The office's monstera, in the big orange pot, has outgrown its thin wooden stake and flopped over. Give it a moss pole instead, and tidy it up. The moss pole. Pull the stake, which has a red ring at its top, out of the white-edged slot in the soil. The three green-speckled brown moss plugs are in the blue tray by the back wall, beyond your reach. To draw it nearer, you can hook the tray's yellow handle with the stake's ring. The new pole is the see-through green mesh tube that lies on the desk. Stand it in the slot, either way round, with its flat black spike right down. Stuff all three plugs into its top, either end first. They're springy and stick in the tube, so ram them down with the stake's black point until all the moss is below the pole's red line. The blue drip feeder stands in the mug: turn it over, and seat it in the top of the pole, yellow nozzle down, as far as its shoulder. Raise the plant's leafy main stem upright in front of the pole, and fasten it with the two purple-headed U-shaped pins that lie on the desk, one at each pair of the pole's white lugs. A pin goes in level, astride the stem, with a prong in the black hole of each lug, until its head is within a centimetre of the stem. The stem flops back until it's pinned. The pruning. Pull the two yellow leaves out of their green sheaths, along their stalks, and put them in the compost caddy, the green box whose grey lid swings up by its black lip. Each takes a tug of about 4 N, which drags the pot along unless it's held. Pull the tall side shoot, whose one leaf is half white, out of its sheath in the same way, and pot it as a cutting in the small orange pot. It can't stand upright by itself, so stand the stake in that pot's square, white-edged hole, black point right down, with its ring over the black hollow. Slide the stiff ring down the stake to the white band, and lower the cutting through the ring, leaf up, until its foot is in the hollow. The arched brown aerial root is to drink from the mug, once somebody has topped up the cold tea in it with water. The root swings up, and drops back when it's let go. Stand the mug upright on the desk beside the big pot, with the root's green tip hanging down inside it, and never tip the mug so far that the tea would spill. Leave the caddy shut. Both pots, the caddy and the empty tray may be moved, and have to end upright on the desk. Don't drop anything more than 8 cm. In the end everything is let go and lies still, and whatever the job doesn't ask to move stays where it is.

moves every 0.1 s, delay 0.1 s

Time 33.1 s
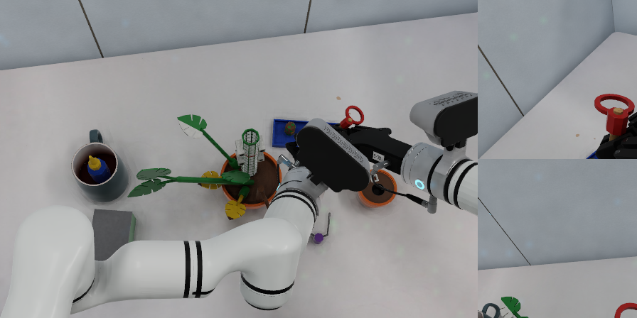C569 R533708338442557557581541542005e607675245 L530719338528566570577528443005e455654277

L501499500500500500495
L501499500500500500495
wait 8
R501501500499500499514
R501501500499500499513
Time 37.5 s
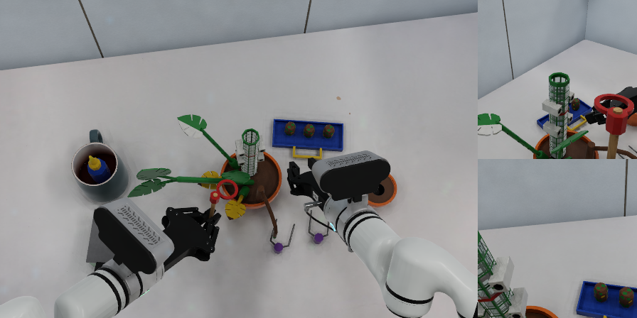C569 R525743338473571565596513526028e596671265 L491724310557557560573500431005e399665233

R501494520487494487500
R503495523487494488500
R500495521488493490500
R500494515493496494500
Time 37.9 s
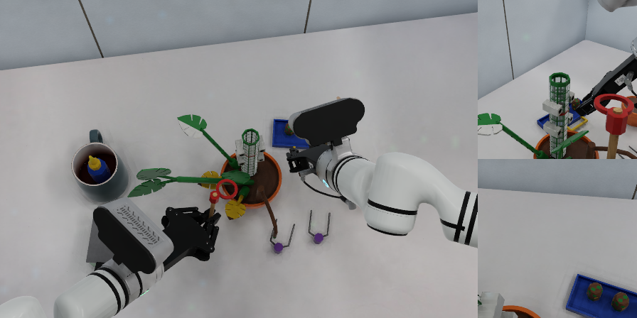C569 R527743345481586547594502535028e589656283 L491724310557557560573499431005e399665233

R498496511495497497500
R500501509494496496500
R500500509494497497500
R497500506495497498500
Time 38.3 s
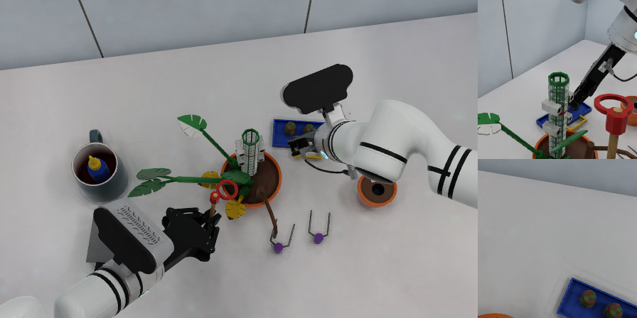C569 R527742349484590539592499540028e583650288 L491724310557557559573499431005e399665233

R498501505496498498500
R498501503
R497500503498499500500
R499501504497498499500
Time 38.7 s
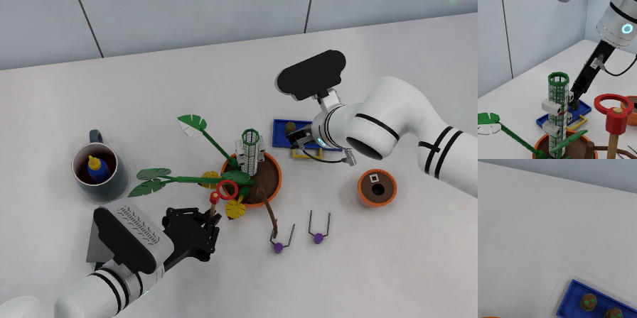C569 R527743351485592535591499542028e578649290 L491724310557557559573499431005e399665233

R499501504496498499500
R497501502497499499500
R497500500
R497500499
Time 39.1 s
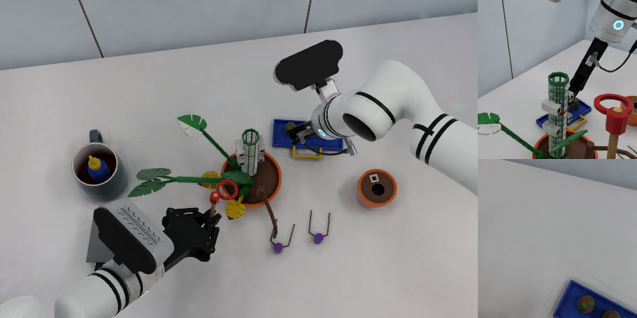C569 R527743352486594532590499543028e575648291 L491724310557557559573499431005e399665233

hold
hold
R498503502503500502500
R497507505505500503500
R499516509510500504500
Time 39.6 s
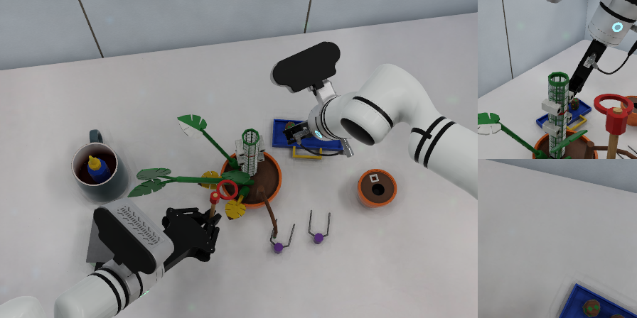C569 R526744353483592535590500543028e577650290 L491724310557557559573499431006e399665233

R497521512513500506500
R497517504508499504500
R498514504505499503500
R495512507505499503500
